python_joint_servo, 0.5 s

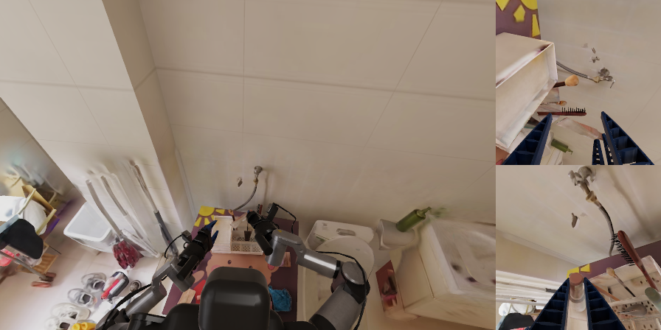R joints -65 -61 58 -118 -23 53 25, 533 -53 255, 80 38 -47, -5 -74 -68, 17. L joints -11 40 -26 -129 0 43 -50, 475 106 203, 89 -34 -30, 35 9 93, 60. Camera -69 -50 1229, 68 2 -73, 6 -100 3
right.servo_j([-1.129, -1.061, 1.020, -2.063, -0.406, 0.925, 0.439])
right.gripper.move(0.017)
left.servo_j([-0.201, 0.691, -0.458, -2.259, 0.002, 0.747, -0.869])
left.gripper.move(0.060)

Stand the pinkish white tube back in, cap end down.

right.servo_j([-0.673, -0.899, 0.801, -2.050, 0.023, 0.764, 0.922])
right.gripper.move(0.002)
left.servo_j([-0.246, 0.663, -0.494, -2.251, 0.017, 0.778, -0.861])
